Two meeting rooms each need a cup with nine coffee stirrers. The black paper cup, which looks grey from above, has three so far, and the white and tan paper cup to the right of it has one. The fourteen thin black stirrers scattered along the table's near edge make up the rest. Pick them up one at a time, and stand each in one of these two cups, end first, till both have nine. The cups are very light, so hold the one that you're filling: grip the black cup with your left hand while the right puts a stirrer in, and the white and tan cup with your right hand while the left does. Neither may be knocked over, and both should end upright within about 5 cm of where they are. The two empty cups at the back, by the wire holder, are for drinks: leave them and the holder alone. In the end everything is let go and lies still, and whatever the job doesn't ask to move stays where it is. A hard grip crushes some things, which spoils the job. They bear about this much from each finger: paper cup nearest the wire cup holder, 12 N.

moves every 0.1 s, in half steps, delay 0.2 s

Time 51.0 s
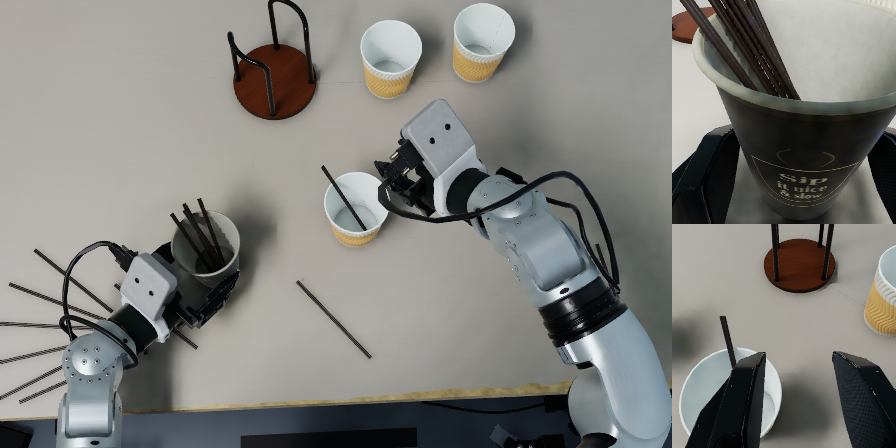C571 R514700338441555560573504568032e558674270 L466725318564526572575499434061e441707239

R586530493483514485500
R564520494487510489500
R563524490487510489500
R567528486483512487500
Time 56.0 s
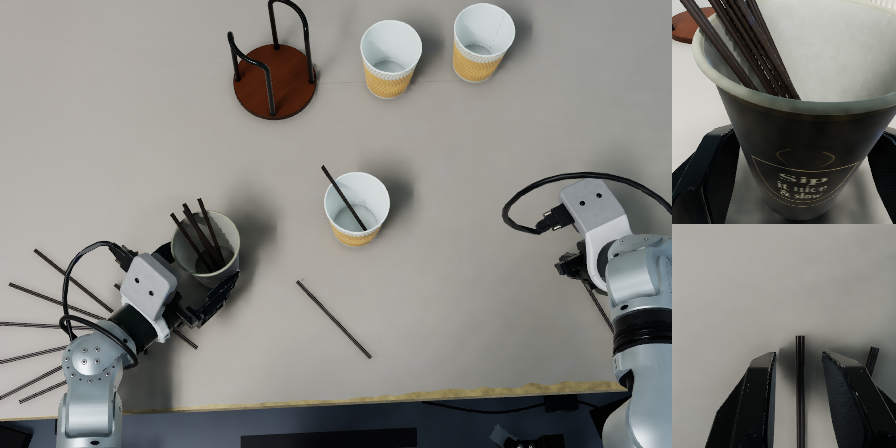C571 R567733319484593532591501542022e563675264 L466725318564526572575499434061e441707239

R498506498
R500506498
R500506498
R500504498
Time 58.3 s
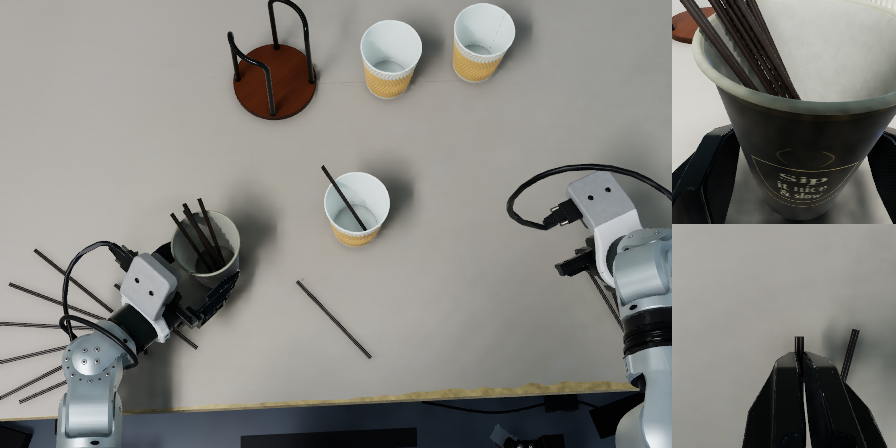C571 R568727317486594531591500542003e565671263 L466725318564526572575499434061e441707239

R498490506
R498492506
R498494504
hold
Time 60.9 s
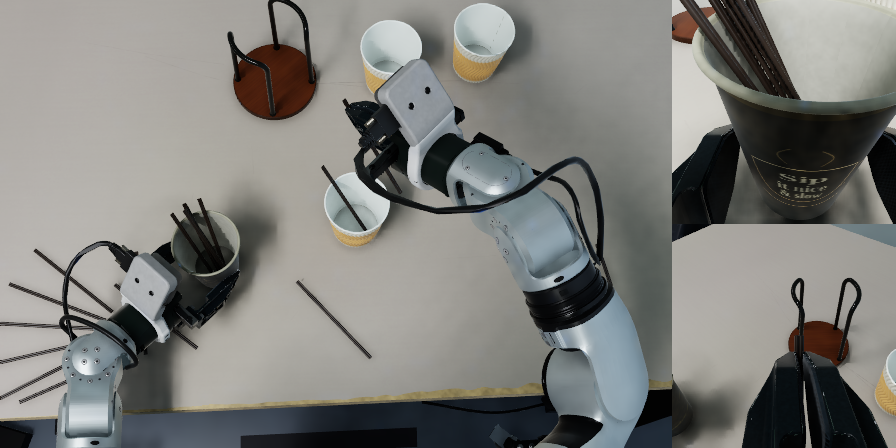C571 R501678340431537562568504573003e552673275 L466725318564526572575499434061e441707239

R439476492515492517498
R439478488515492515498
R431482484515494517498
R414482475515490521498
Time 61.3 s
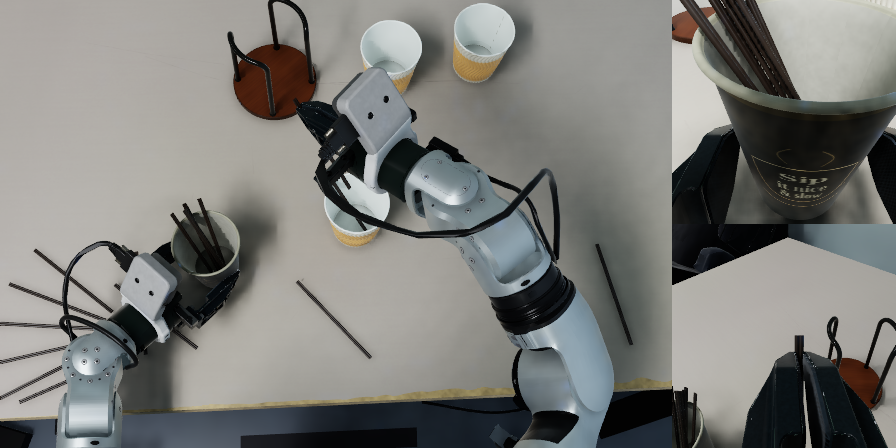C571 R490676339425525561564505576003e547677277 L466725318564526572575499434061e441707239

R437484482513492515498
R440488478511494515498
R432494472511494517498
R418494463511492521498
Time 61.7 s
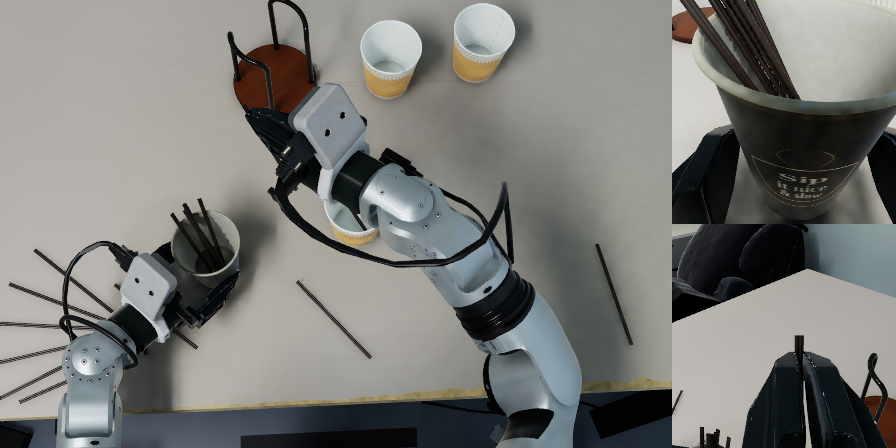C571 R478673336421514560561506579003e542682277 L466725318564526572575499434061e441707239

R440490472511494515498
R446506469509496513498
R446524463509496513498
R433536452509494515498
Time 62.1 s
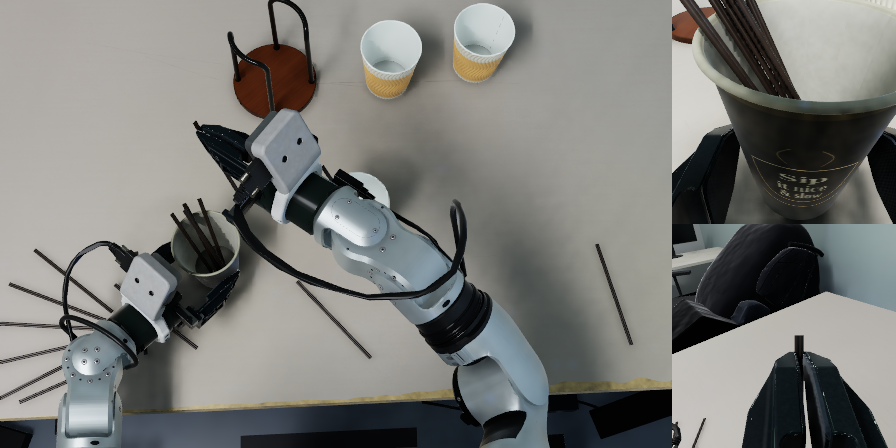C571 R468674332418503558558508581003e536687276 L466725318564526572575499434061e441707239

R456518467509496509498
R476532473506498504498
R495554478504500500498
R496570474504500500498
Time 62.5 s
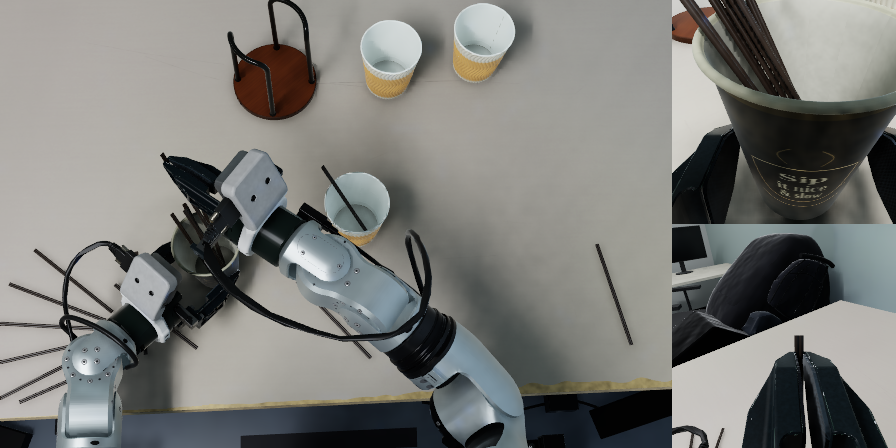C571 R460679327418496556556509582003e532693273 L466725318564526572575499434061e441707239

R492548476
R493538478506498500498
R495534478506498498498
R495534478
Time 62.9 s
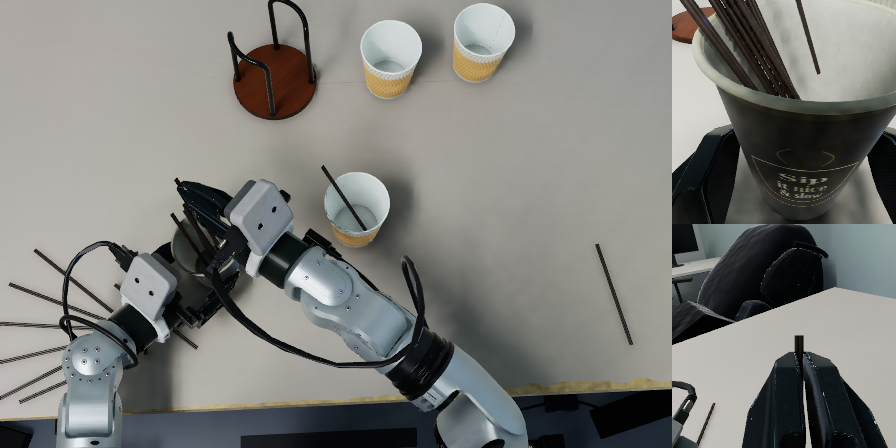C571 R461691325419497559558508581003e533698269 L466725318564526572575499434061e441707239

R495526478504498500498
R495522482
R495516482
R493512484502498500498
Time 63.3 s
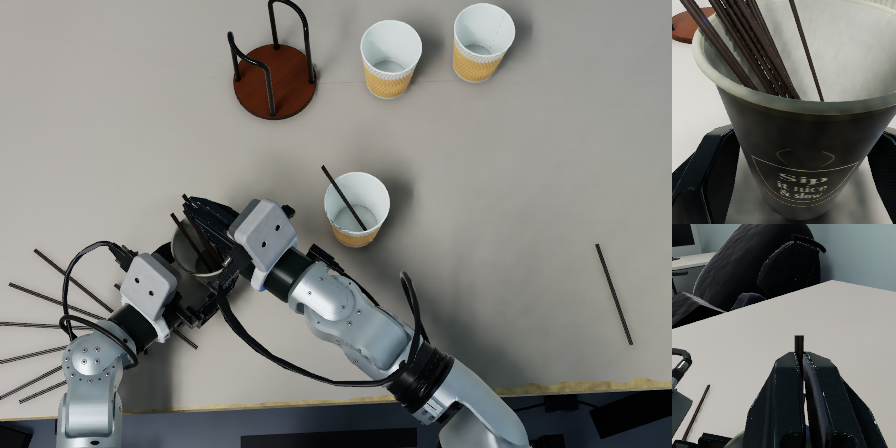C571 R462697323420498559559506580003e534701266 L466725318564526572575499434061e441707239

R491512483
R493512484
R493512484
R491506485502498502498
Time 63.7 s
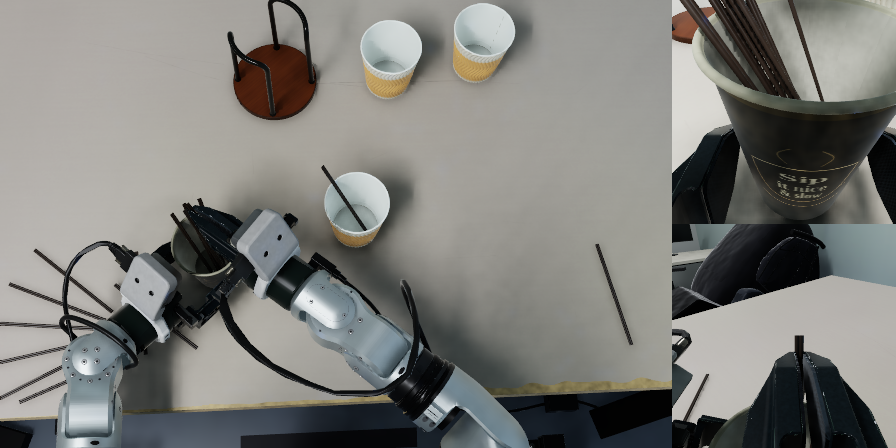C571 R462700322420499560560504580003e534702265 L466725318564526572575499434061e441707239

R489502487
R489496487
R489496487
R489496487
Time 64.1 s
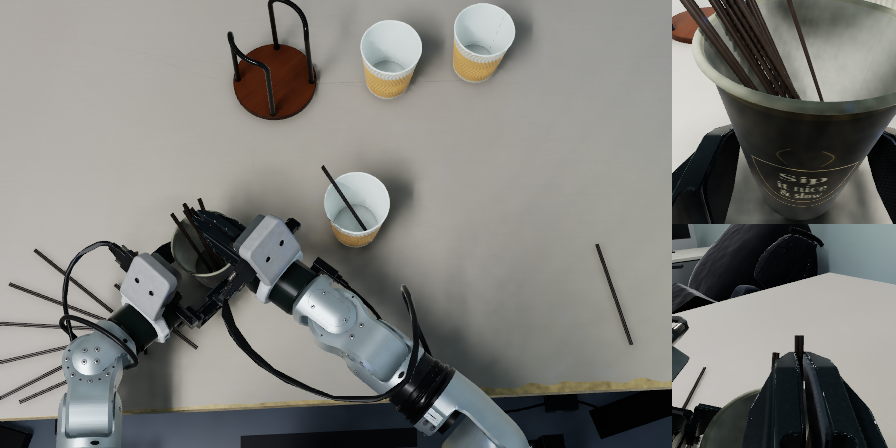C571 R463702322420499560560504580003e534703264 L466725318564526572575499434061e441707239

R489494487
R489494491
R494496492
R496500496
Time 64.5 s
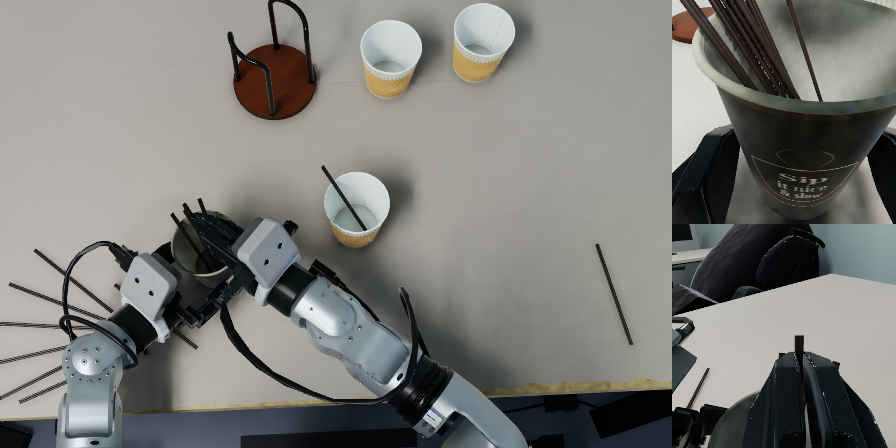C571 R462702321420498560560504580003e534703264 L466725318564526572575499434061e441707239

hold
hold
hold
hold
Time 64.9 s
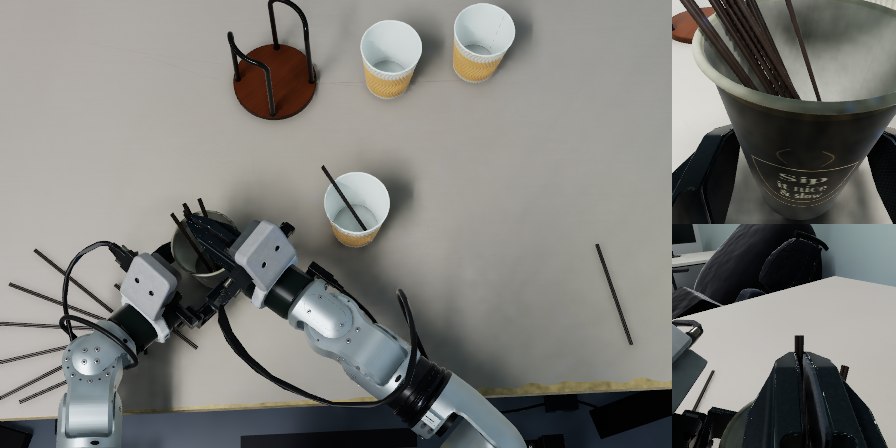C571 R461701320419497559559504581003e534703263 L466725318564526572575499434061e441707239

R500500500500500500530
R500500500500500500530
R500500500500500500522
R500500500500500500505
hold
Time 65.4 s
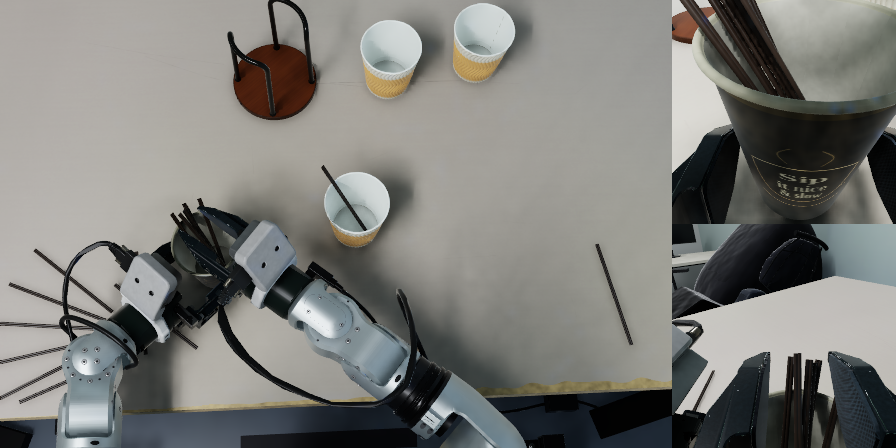C571 R461701320419497559559504581029e534703263 L466725318564526572575499434061e441707239

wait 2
R519486521500502496500
R537470540500504494500
R547458553497504492500
R555462553496506492500
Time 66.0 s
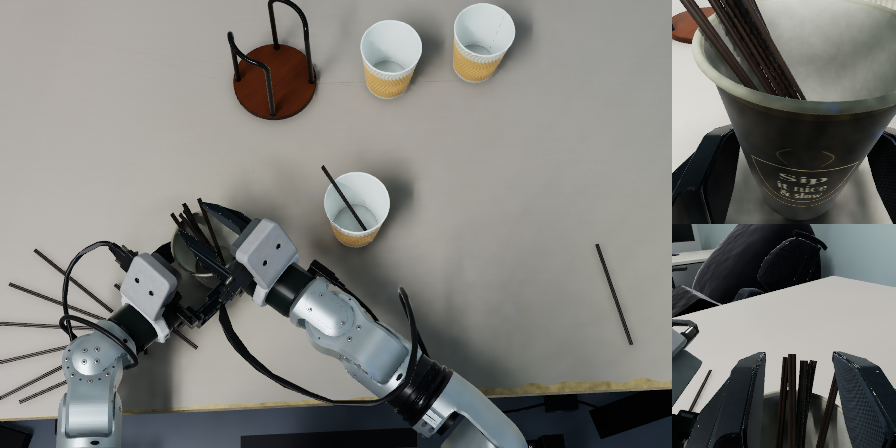C571 R463701322420499560560503580032e535702264 L466725318564526572575499434061e441707239

R561470550493506490500
R567476550491508491500
R569482546489508491500
R575492543487510489500
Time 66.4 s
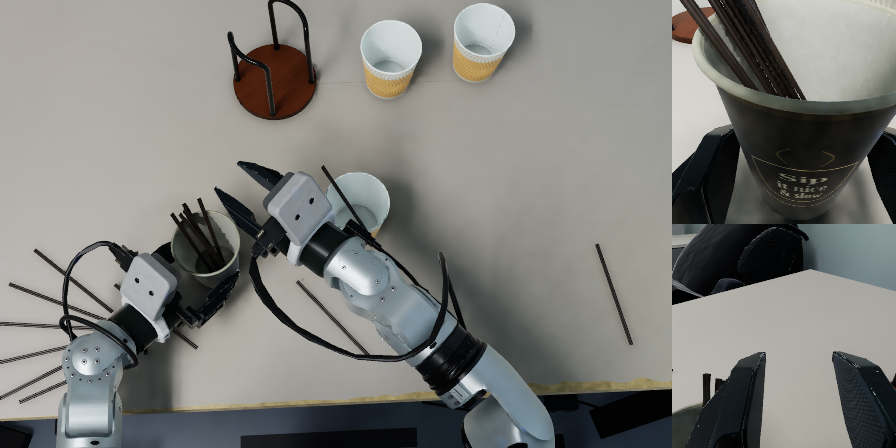C571 R473696331422505563563500578032e540697269 L466725318564526572575499434061e441707239

R579496543485512489500
R581498539485512489500
R584500535485512489500
R586502531485512489500
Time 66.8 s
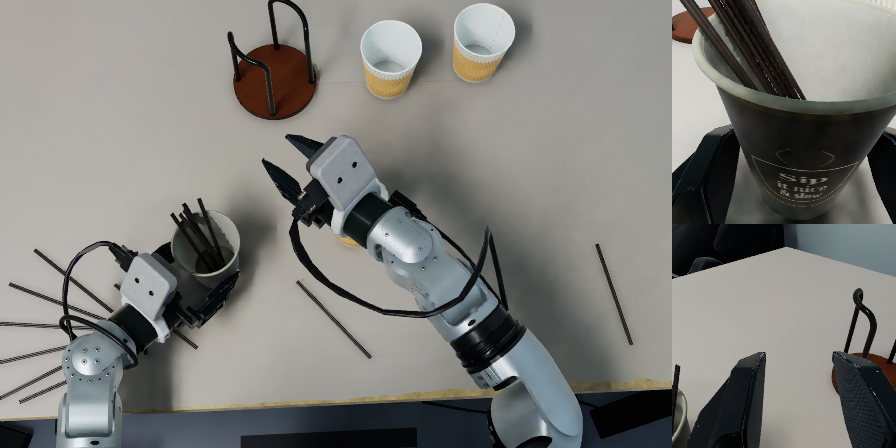C571 R485695338426516566567501574032e545692270 L466725318564526572575499434061e441707239

R586502527483512489500
R588504523483514489500
R587506521483514489500
R587510515483514489500
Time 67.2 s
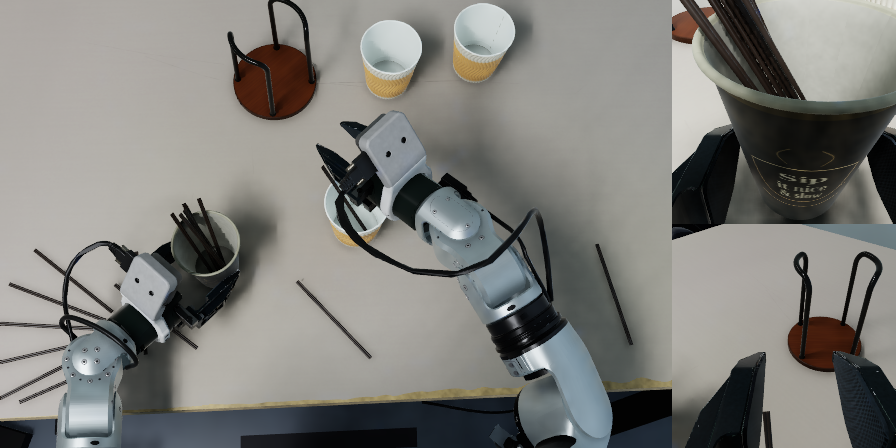C571 R499698342433528568572502570032e550687270 L466725318564526572575499434061e441707239

R587512511481516489500
R587514507481516489500
R586516503481516491500
R586522499481516489500
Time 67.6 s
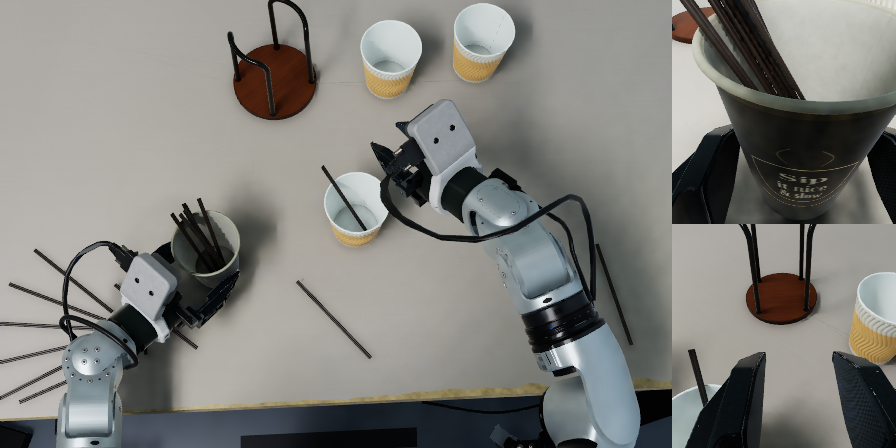C571 R513702344441541569577503564032e555683270 L466725318564526572575499434061e441707239

R584524495479516489500
R583528489477516489500
R585526487479516489500
R585526485479516489500
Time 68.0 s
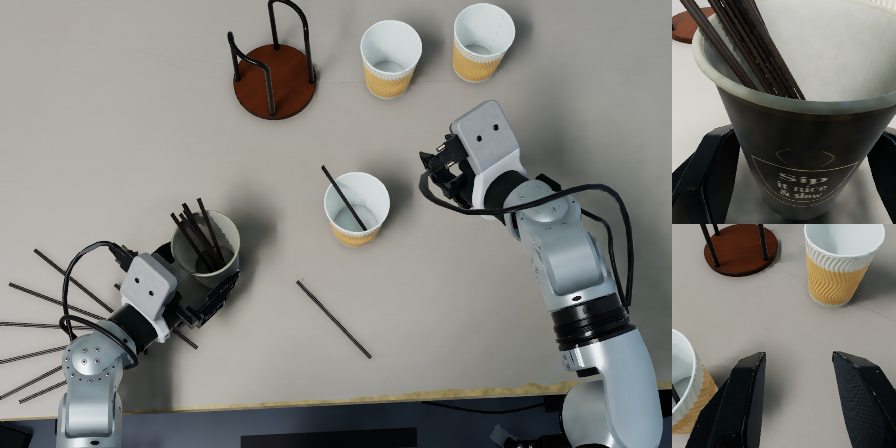C571 R527707343450554568582505557032e558680268 L466725318564526572575499434061e441707239

R585526481479518487500
R587528476479520487500
R585524477481518489500
R584526471479518489500
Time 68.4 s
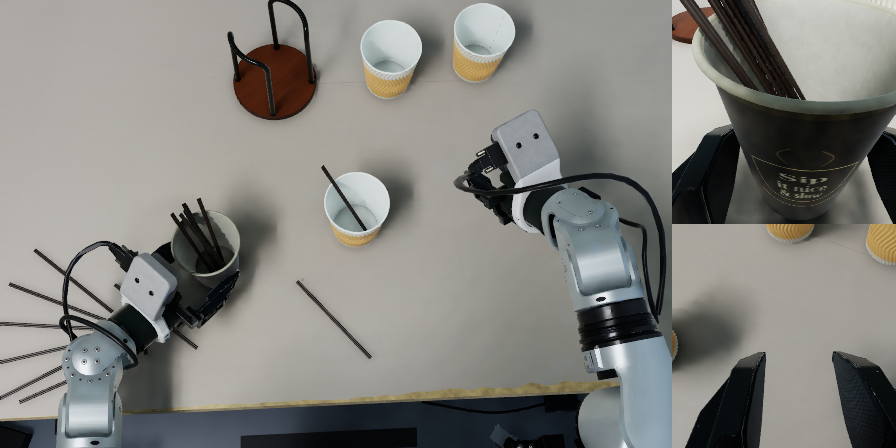C571 R540713339459566563587506549032e561678266 L466725318564526572575499434061e441707239

R586530466477520487500
R586526465477520487500
R586526461477520487500
R586524459479522487500
